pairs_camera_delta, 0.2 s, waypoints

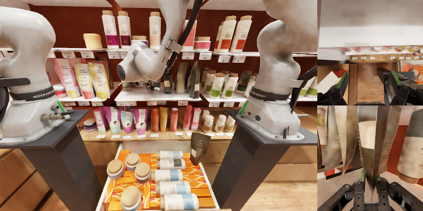R 47 -229 738, 62 -25 74, -78 -14 61, 25. L -699 -354 432, -1 55 84, 100 -2 3, 91. Camera 851, 1 -89 -46

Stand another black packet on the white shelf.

R: position x=+11 y=-10 z=+9 rotation rx=-2.5 ry=-0.9 rz=+0.7 grip=-24 | L: grip=+1
